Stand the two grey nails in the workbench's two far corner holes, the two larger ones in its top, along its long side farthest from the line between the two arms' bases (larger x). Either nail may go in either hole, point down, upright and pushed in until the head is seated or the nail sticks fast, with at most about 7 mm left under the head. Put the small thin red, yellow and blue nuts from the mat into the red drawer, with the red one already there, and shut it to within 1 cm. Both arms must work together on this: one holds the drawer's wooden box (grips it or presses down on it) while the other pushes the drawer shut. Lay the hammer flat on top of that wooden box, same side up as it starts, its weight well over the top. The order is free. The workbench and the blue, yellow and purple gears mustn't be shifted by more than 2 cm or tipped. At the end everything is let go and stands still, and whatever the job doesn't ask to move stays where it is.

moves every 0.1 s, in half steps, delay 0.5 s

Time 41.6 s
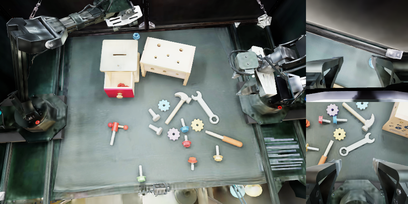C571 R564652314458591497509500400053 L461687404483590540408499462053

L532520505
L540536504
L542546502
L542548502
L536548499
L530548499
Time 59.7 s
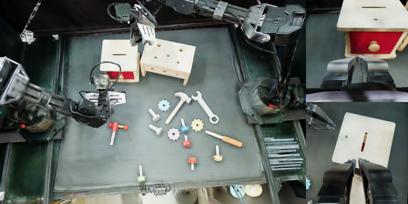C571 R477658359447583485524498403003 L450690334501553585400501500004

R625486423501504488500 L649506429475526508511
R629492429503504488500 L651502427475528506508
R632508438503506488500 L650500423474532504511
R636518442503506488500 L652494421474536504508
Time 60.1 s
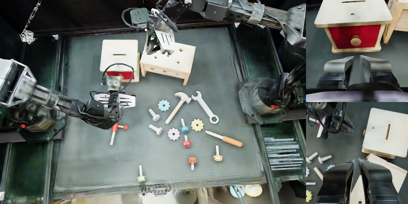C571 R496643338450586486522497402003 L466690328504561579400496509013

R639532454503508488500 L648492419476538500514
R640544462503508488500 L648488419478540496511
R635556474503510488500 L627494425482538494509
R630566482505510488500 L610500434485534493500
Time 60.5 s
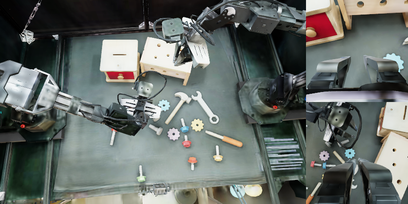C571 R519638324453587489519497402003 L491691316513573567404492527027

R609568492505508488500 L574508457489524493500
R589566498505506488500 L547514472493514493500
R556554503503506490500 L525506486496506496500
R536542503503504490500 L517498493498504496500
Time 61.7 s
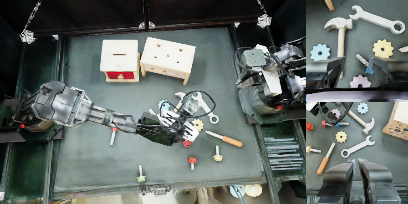C571 R565649314453588495509499400003 L524694297532583546419499559044

R498504504 L502496500
L502496500
hold
hold
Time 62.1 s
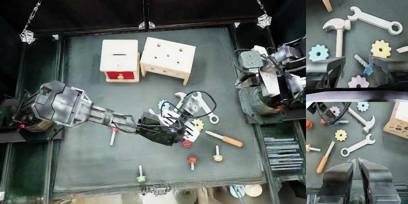C571 R565651314456590496509499400003 L525693297534582546419500559044

hold
L499498516
L497500532
L494502562
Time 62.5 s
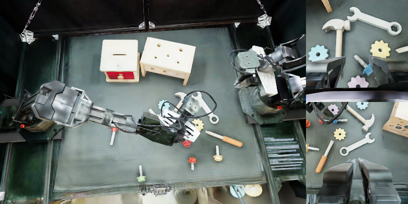C571 R565652314457590496508500400003 L525693297534582546419500559044

L492500592
L492496594
L491494579
L491502553
L493508537
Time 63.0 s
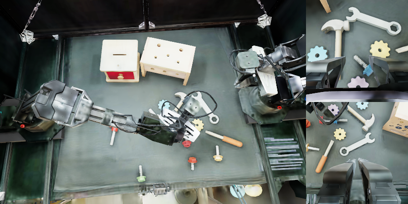C571 R565652314457590496509500400003 L525694299534582545421500561044

L494516522
L495524516
L495534510
L493542509
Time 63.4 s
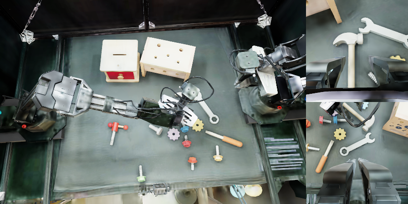C571 R565652314457590496509499400003 L525696313534582546420500560044

L489550509
L489548509
L489536509
L489526509
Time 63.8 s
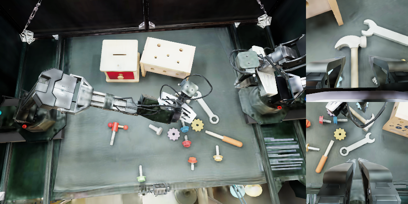C571 R565652314457590496509499400003 L525698314536582545420502561044

L489520509500498504494
L489518509500496504494
L489518509500496504488
L489518509500496504488
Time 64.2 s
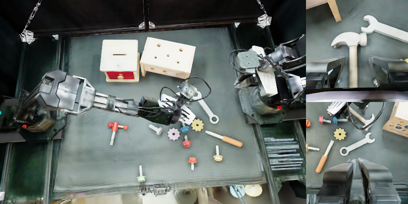C571 R565652314457590496508499400003 L525702314536582545421502561044

L491512509500498502488
L493508507500498502488
L498504504500500500488
L498502500500500500488
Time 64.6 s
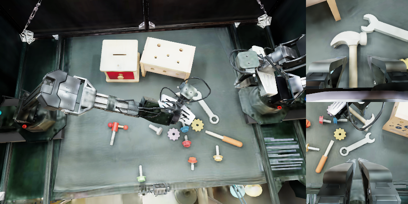C571 R565652314457590496508499400003 L525704314536582545420502561035

L500502500500500500491
L500500500500500500492
L500500498500500500495
L500500500498500500495
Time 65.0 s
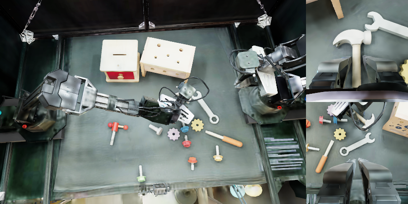C571 R565652314457590496508499400003 L524705315534582546420501560017

L500500500500500500504
hold
hold
hold
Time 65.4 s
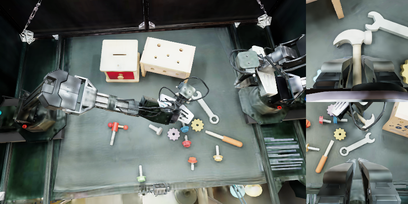C571 R565652314457590496508499400003 L524705315534582546420500560015

L500486500500500500490
L500470500
L502430500
L506388503
L511344509501496494490
L512318517501494490490
L495316536501490490490
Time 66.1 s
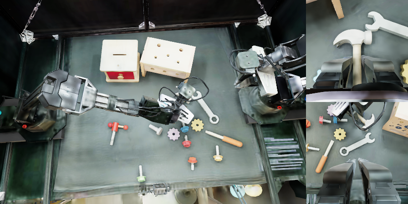C571 R565652314457590496508499400003 L524705315534582546420500560015

L480322548499490492490
L458334566499486492490
L440348581499482492490
L423372593499480492490
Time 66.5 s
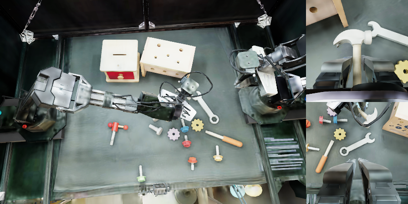C571 R565652314457590496508499400003 L523688317531583547419497559015

L411390598499478494490
L396418601500476496490
L388436600500474496490
L379448593502474496490
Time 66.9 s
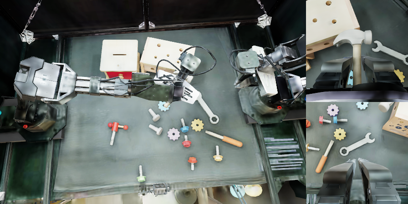C571 R565652314457590496508499400003 L517664327528583549415498552015

L374456587502472498490
L370472581502472496490
L367490576502472498490
L376532565504474498490
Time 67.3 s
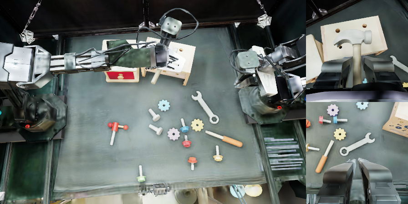C571 R565652314457590496508499400003 L500650345521583552408500539015

L388566556504476498490
L421596531502486498490
L447612513500492498490
L474602502
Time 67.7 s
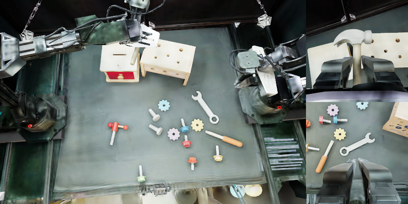C571 R565652314457590496508499400003 L478647360512583555402500522015

L490586499
L498564500
L500554500
L502540502
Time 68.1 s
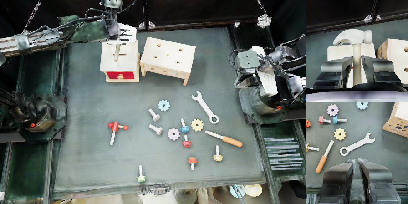C571 R565652314457590496508499400003 L461662367506583556400501509015

L502532502
L500522502
L498514500
L498510502
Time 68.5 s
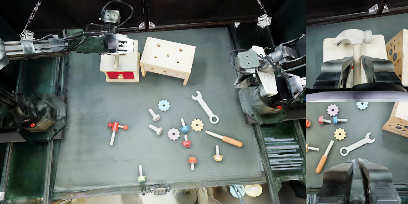C571 R565652314457590496508499400003 L460674366507582556400502509015

L498508502
L500506502500502504522
L500506502500502504522
L498506502500500504516
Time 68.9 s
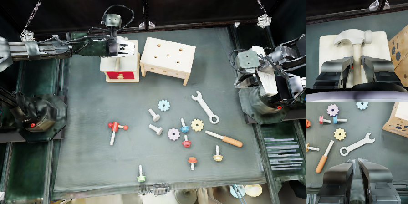C571 R565652314457590496508499400003 L460677366507582557400502510015

hold
hold
hold
hold
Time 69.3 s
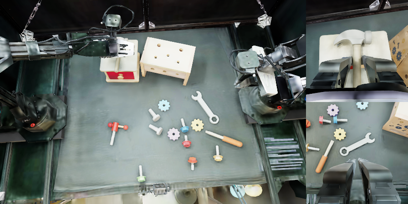C571 R565652314457590496508499400003 L460677366507582556400501510034

hold
hold
hold
hold
